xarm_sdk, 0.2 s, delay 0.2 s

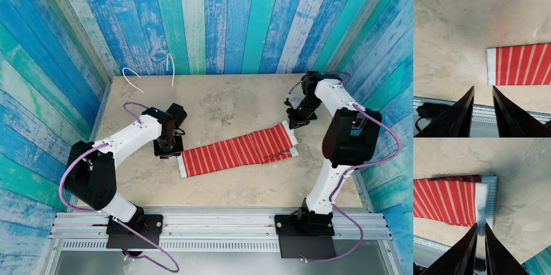R 371 -311 97, -5 13 -99, 23 -96 -13, 11. L 242 178 94, -1 1 -100, 20 -98 -1, 30. Camera -108 22 852, 49 2 -87, 1 -100 -2
right.set_servo_cartesian([371.1, -311.3, 96.9, -172.3, 1.2, 13.4])
right.set_gripper_position(99)
left.set_servo_cartesian([242.1, 177.7, 94.2, -179.2, 0.5, 11.6])
left.set_gripper_position(280)

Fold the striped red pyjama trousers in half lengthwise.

right.set_servo_cartesian([370.9, -309.5, 101.9, -172.1, 0.5, 13.5])
right.set_gripper_position(0)
left.set_gripper_position(282)
